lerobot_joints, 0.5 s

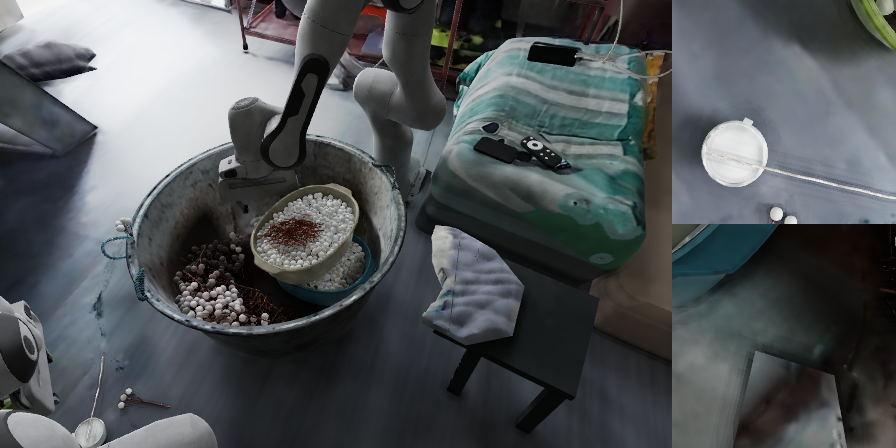R joints -2 -3 -27 -156 29 154 -52, 222 -153 160, -16 19 -97, 81 59 -2, 76. L joints 50 -32 30 -167 21 134 -39, 306 432 218, -5 0 -100, 84 -55 -4, 77. Camera -321 485 1065, 29 -57 -77, -89 -46 0
{"right_j1.pos": -1.9, "right_j2.pos": -3.1, "right_j3.pos": -26.6, "right_j4.pos": -155.7, "right_j5.pos": 29.2, "right_j6.pos": 153.6, "right_j7.pos": -52.2, "right_grip.pos": 98, "left_j1.pos": 50.0, "left_j2.pos": -31.6, "left_j3.pos": 30.0, "left_j4.pos": -167.3, "left_j5.pos": 20.9, "left_j6.pos": 134.3, "left_j7.pos": -38.5, "left_grip.pos": 99}

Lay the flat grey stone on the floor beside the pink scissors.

{"right_j1.pos": -0.4, "right_j2.pos": 2.0, "right_j3.pos": -26.2, "right_j4.pos": -153.7, "right_j5.pos": 36.6, "right_j6.pos": 155.3, "right_j7.pos": -58.0, "right_grip.pos": 100, "left_j1.pos": 49.8, "left_j2.pos": -31.6, "left_j3.pos": 30.1, "left_j4.pos": -167.2, "left_j5.pos": 21.0, "left_j6.pos": 134.3, "left_j7.pos": -38.6, "left_grip.pos": 100}
